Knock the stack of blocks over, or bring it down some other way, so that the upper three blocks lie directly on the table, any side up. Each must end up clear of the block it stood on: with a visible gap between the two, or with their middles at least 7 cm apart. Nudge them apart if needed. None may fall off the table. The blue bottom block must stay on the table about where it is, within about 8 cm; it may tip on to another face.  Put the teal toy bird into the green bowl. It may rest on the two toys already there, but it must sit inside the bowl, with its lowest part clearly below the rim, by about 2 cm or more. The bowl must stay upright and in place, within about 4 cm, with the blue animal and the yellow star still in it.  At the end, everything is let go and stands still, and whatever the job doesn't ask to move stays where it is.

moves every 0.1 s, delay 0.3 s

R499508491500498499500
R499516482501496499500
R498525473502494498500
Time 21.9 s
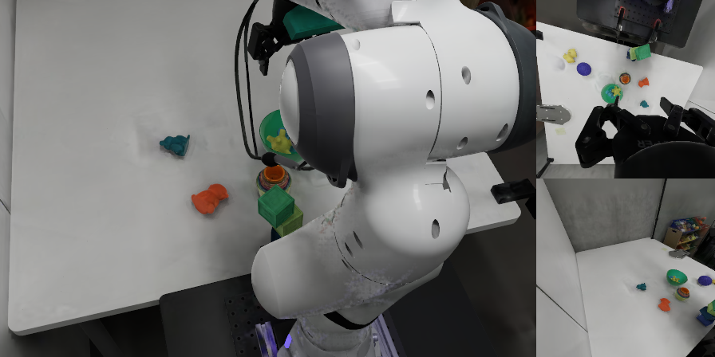C555 R508684439490599493409488459088e530583329

R498530466503492498500
R498531462504490497500
R499521470505492498500
R499521470505492498500
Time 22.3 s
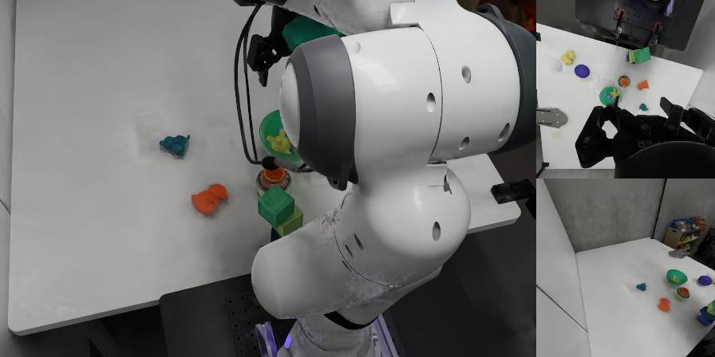C555 R507689435490599491410488458088e530583328

R499522469505491498500
R499527466505490498500
R499522472505492498500
R498524472505492499500
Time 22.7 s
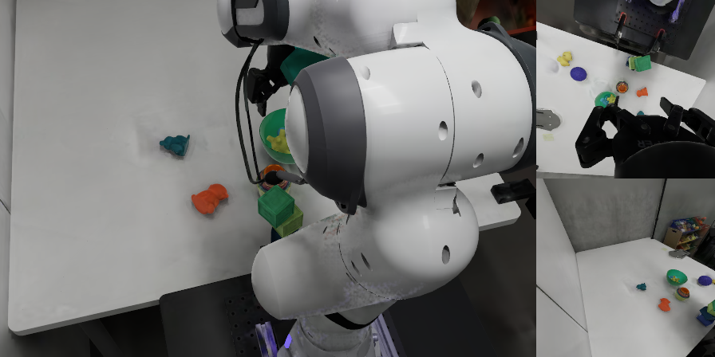C555 R507698426493599491413490451088e531584323

R498526472506491499500
R498531470506490498500
R499525476505492498500
R499526477505492498500
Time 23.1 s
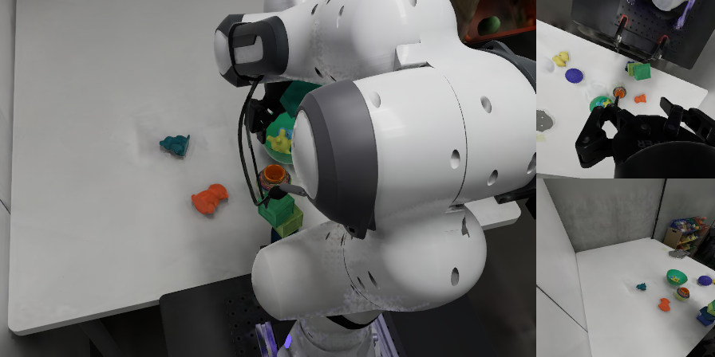C555 R506706417495600493416492446088e532584319

R499525481505492499500
R499524483505492499500
R499522484504493499500
R498518487504493499500
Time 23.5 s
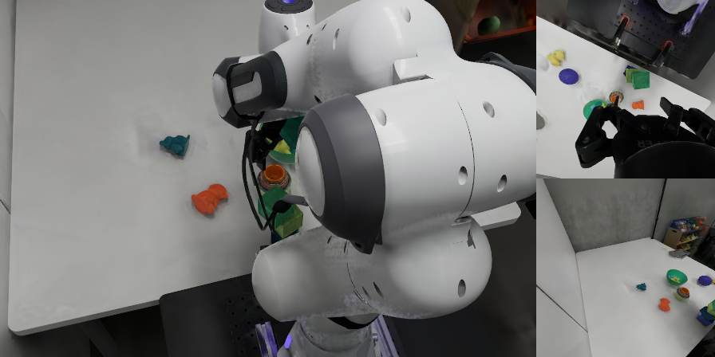C555 R506715410498600495420495440088e533585316

R498511493503495500500
R498510496503495500500
R499509498503496500500
R499510498502496499500
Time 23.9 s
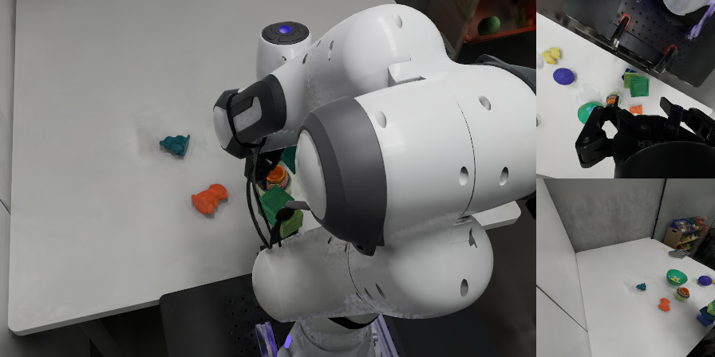C555 R506722405499600497423497436088e533585316

R499510497502496499500
R498510498502496499500
R498510498502496499500
R498510498502496499500
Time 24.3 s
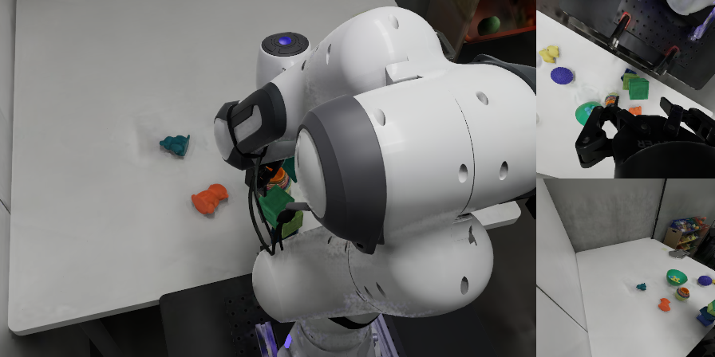C555 R506725403499600498424498434088e533585317

R498507499502496500500
R498504500502497500500
R498502501
R499501502
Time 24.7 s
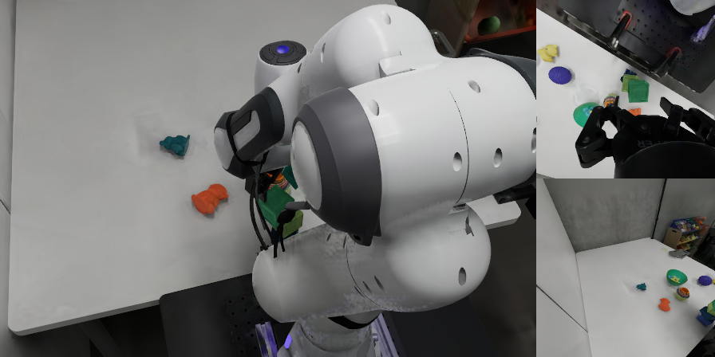C555 R505727402500600499426499433088e532584319

R499501502
R499501502
R499501501
hold
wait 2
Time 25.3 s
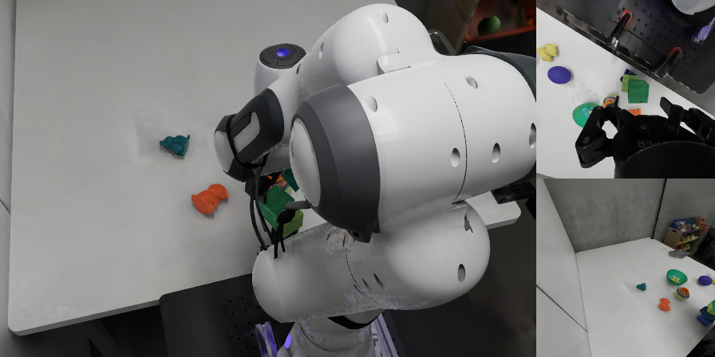C555 R505728402500600499426499433088e532584319

hold
hold
hold
hold
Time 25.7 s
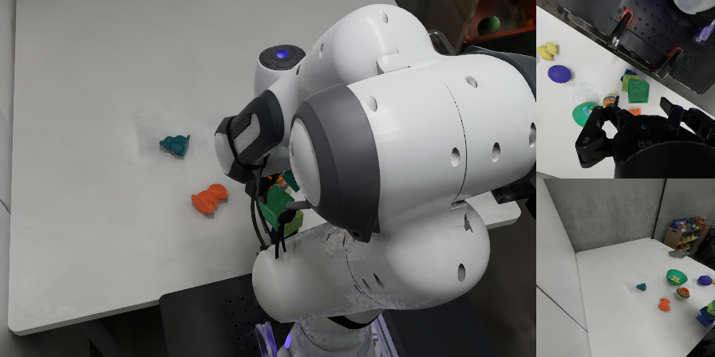C555 R505728402500600500427500432088e532584319

hold
hold
R498507501
R496516502
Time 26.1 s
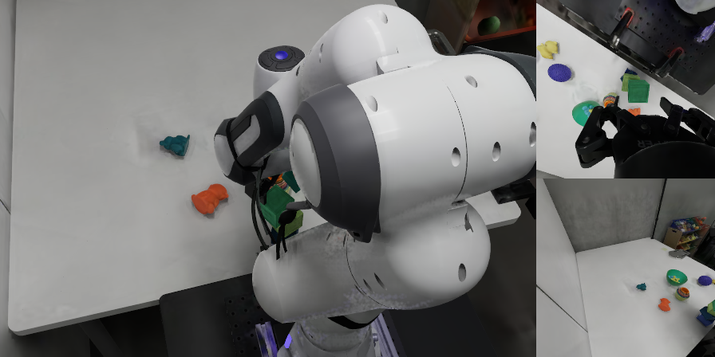C555 R505728402500600500427500431088e532584320

R496528501
R495537501
R497538500
R498535500
R498530501
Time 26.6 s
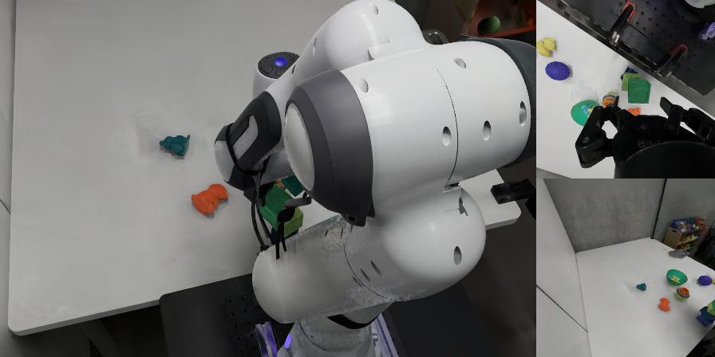C555 R504732403499600502428501431088e530584325

R498525503
R497516504498501499460
R497509505499501499460
R497504506499501499460
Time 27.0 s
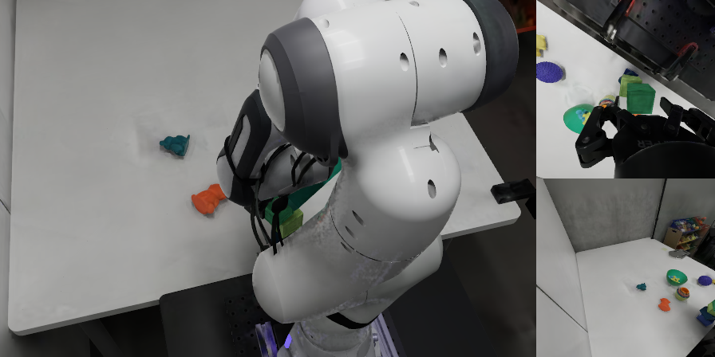C555 R504742402499600501428500430088e525583338

R497501506500501500460
R498500505500502500460
R498500504500502500460
R498500504499502500460
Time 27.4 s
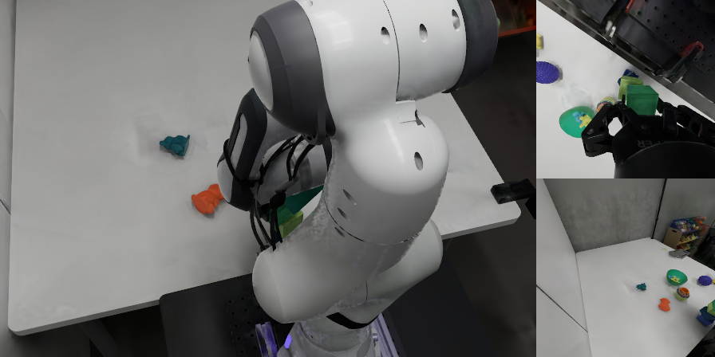C555 R504745402500600500429500430060e523584344

R498500504499502500460
R498500504
R498500504
R498500504
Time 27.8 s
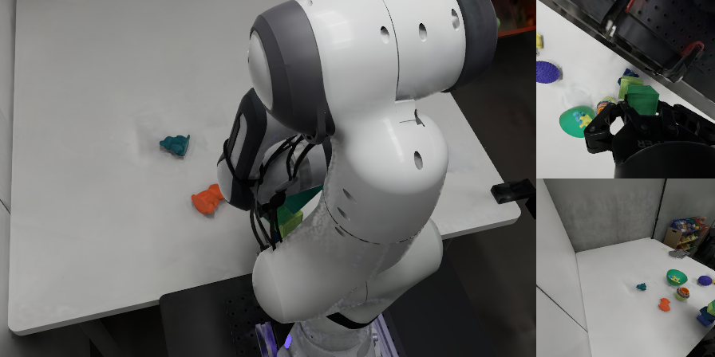C555 R504745402500600500429500430054e523584344

R498500503
R500490503
R502479502
R512477511
R523476521501503500490
R531479525
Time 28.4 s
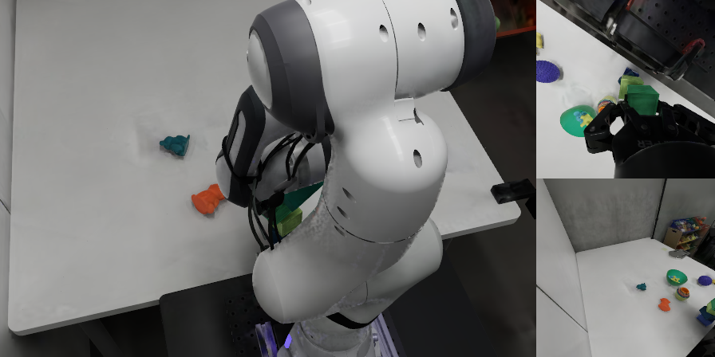C555 R504744403500600500428500430054e523584344

R538485529500502500490
R542491530500502499490
R543494532
R534498523
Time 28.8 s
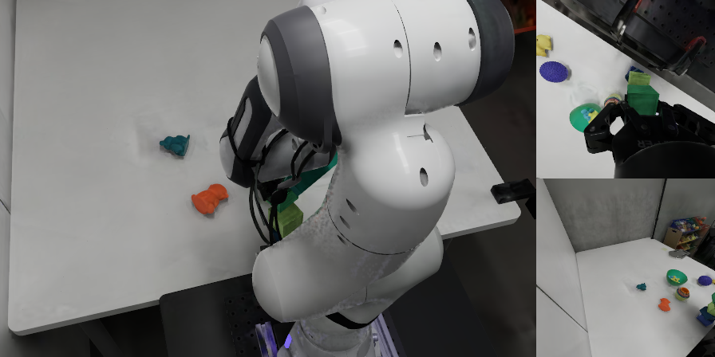C555 R508739409499600500426500433054e526584341

R533504523498500499490
R534509525498501499490
R538512529
R531511523
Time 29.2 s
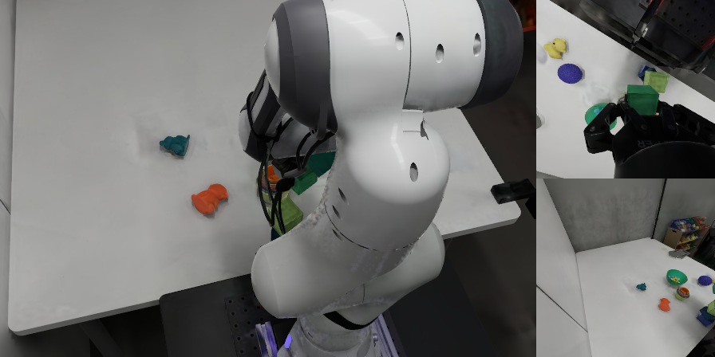C555 R517737418499600502424500435054e527584343

R528520521499501499490
R525528520499502499490
R526536522
R522530517
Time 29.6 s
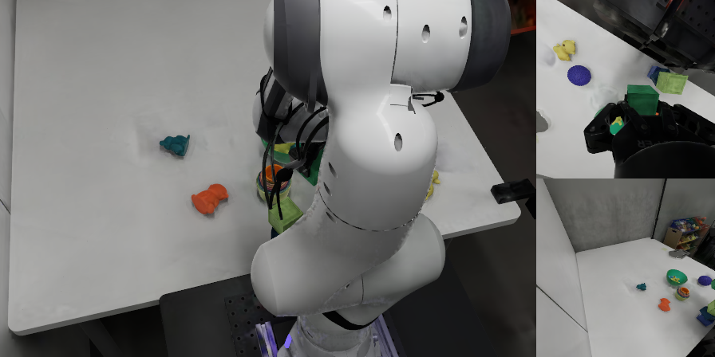C555 R526740425499600500423500436054e527586352

R518536513500501500490
R512540510
R509546508500502500490
R508536507
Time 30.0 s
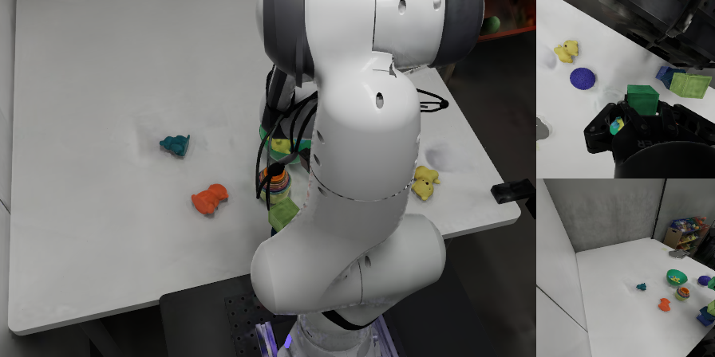C555 R531748429500600500422500437054e525590364

R506539506
R505541505501502500490
R504546504
R504536503
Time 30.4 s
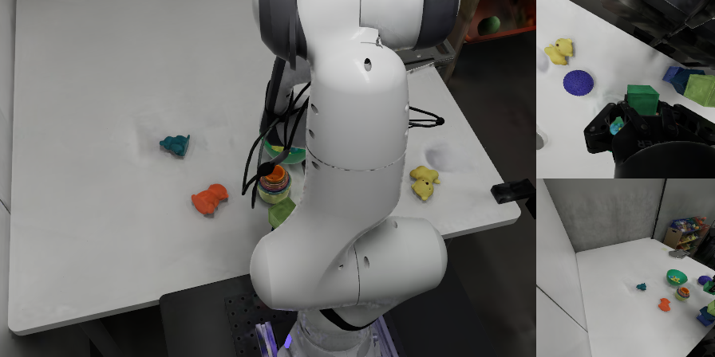C555 R533759430500600499421499439054e524596376

R504539503501502501490
R504541505
R503531505
R504527504
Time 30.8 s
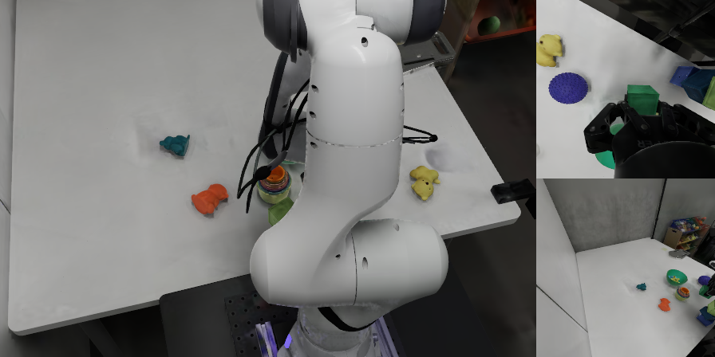C555 R533770430501600499420500440054e525605387

R503522504
R502518505
R502518504
R502512504501500501524
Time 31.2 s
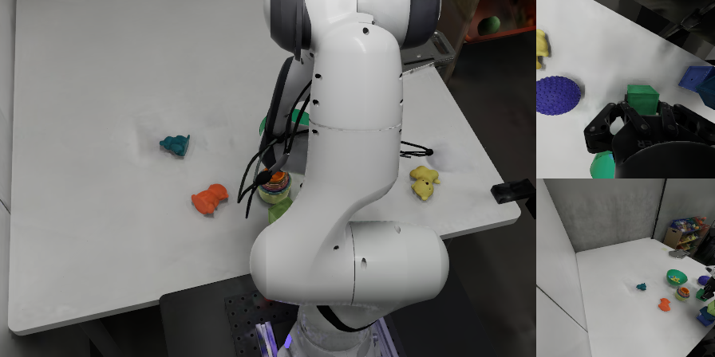C555 R534780431501600499419500441054e527613395

R503507503501500501524
R503502503502500501524
R503499503502500501516
R502498502502500501506
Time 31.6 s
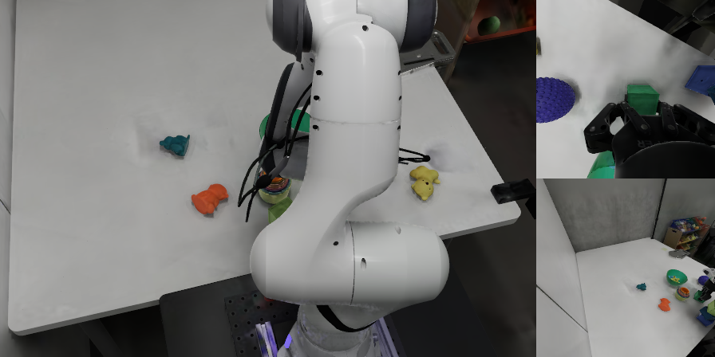C555 R534785431501600498419500441058e527617398

R502498502
R502498501
R502498501
R502498501
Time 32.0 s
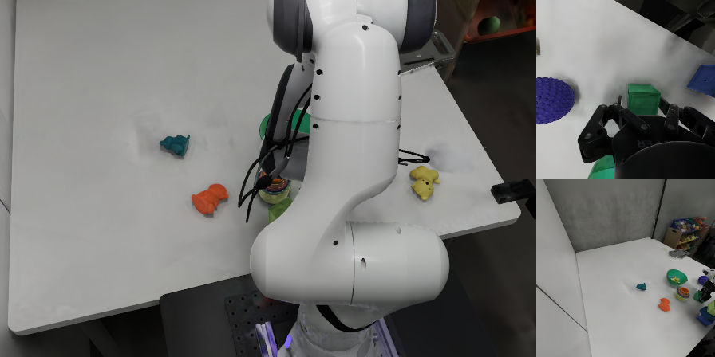C555 R534786431501600499419500442078e528618399

R502498501
R502498501
R503498500
R502487499500500501510
R501477498500500500510
R499455498500500500509
R498436496
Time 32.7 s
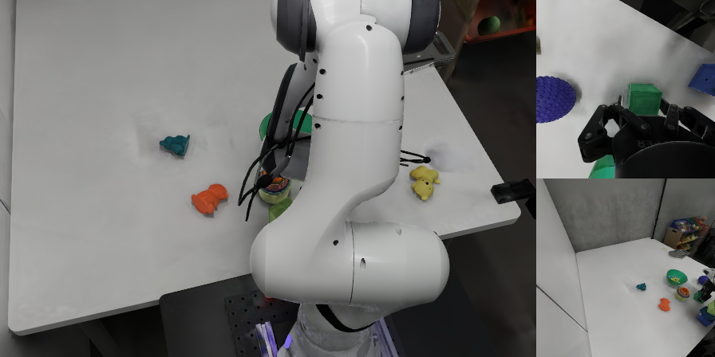C555 R534786432500600500419500442079e529617398

R498420493
R497410490
R495430488
R488432480
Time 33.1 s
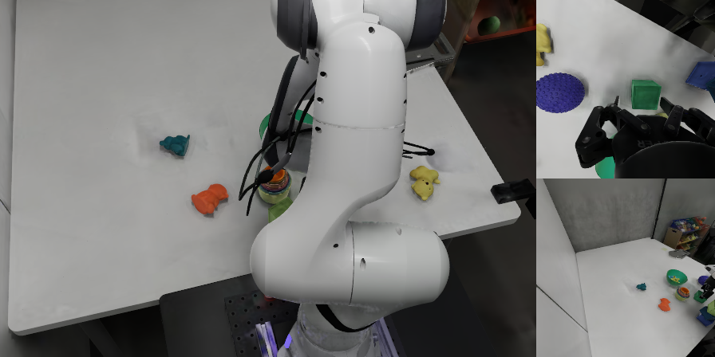C555 R535778434500600501419501442088e528612393

R484433473
R474438460
R462441450
R457457444
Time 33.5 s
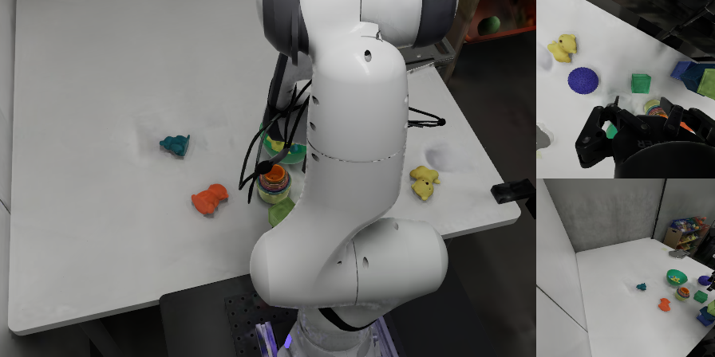C555 R535758435500600502420501440088e525597376

R457471443499502502500
R461483445
R473490459
R475493463
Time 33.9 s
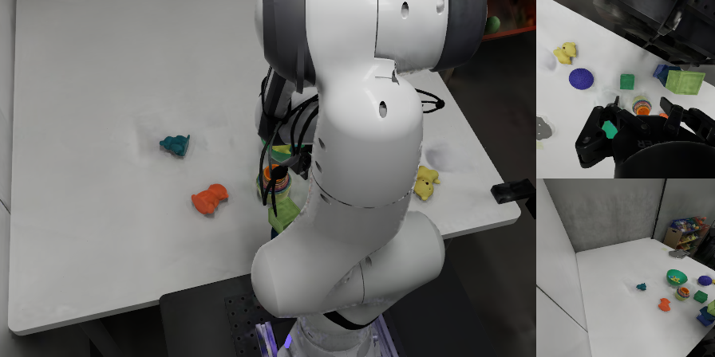C555 R526744426501600501420501440088e525588358

R477494468
R476494470
R477495472
R480495475
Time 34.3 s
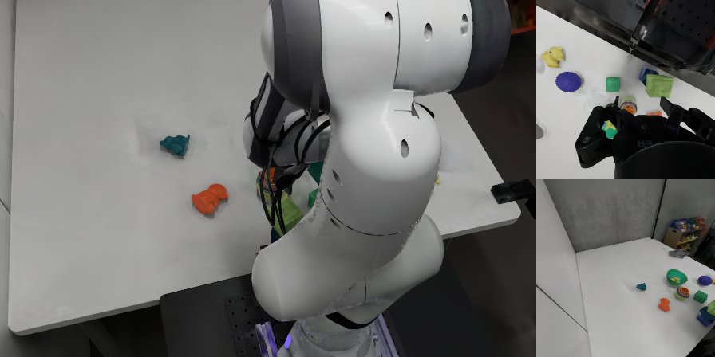C555 R519742416499600500420500440088e526585348

R485495481
R489498485
R491500488
R491503489
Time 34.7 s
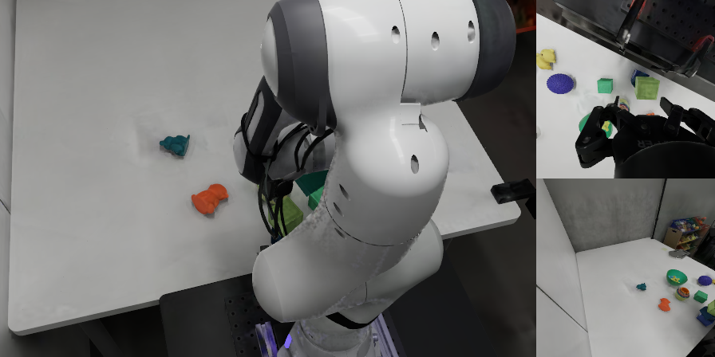C555 R513742409499600499420499440088e526584344

R491505489
R491506489
R491508489
R492507491
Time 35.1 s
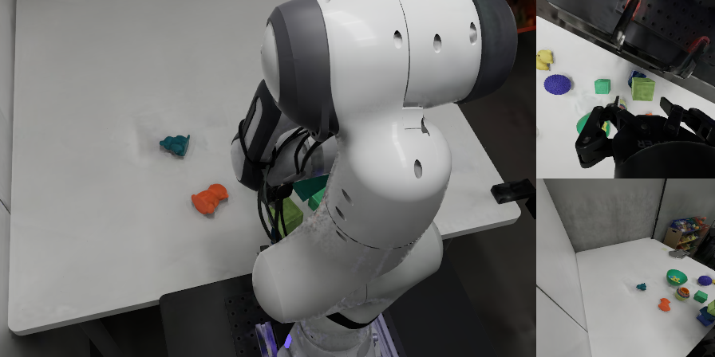C555 R511742407499600500420499440088e526584343

R493505492
R494503494
R495502494
R495501495
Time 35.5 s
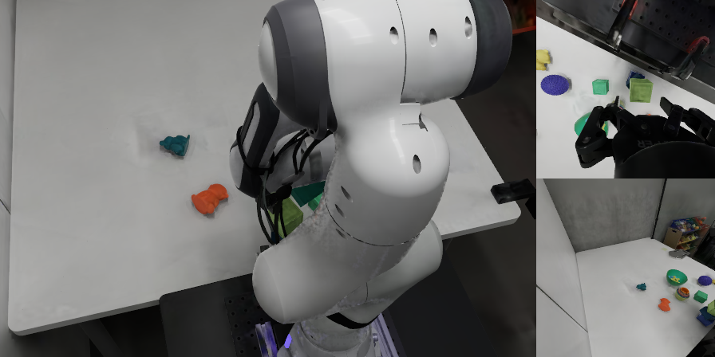C555 R510744405499600500420499440088e526584344

R495501495
R495501495
R495501495
R495501495
R495501495
R497501496
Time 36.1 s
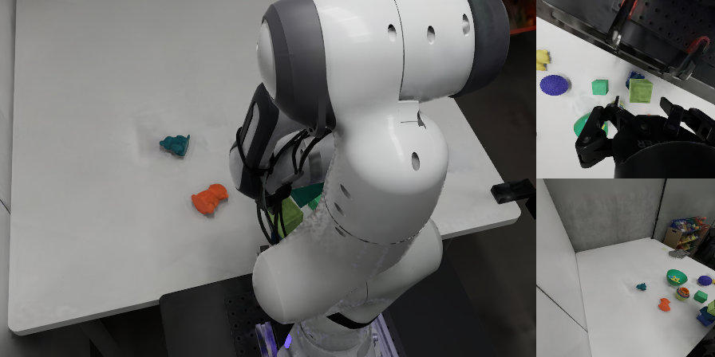C555 R510744405499600500420499440088e525584345

R499500498
hold
hold
hold
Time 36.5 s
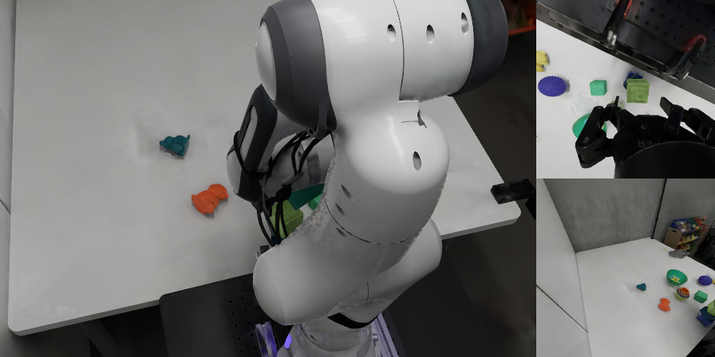C555 R509744404499600500419499441088e525584345

hold
hold
hold
hold
hold
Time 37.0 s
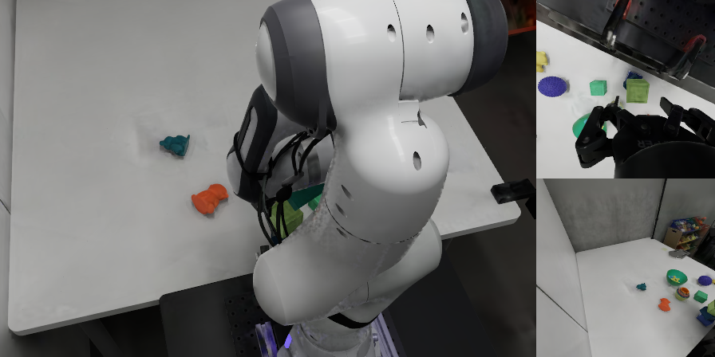C555 R509744404499600500419499441088e525584345

hold
hold
R500511500
R499522501500501500500
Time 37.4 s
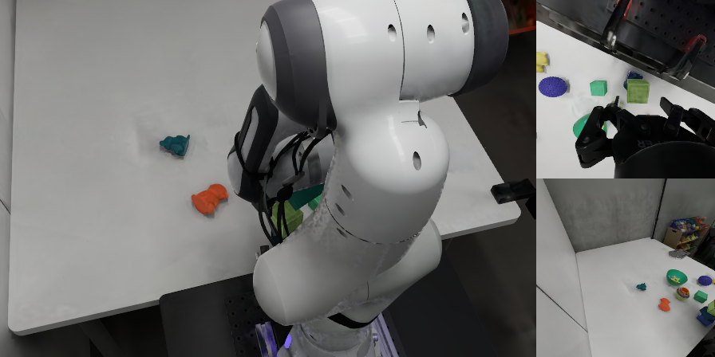C555 R509744404499600500419499441088e525584345

R499531500
R500538500
R501538501
R501536503
R503527506498499499460
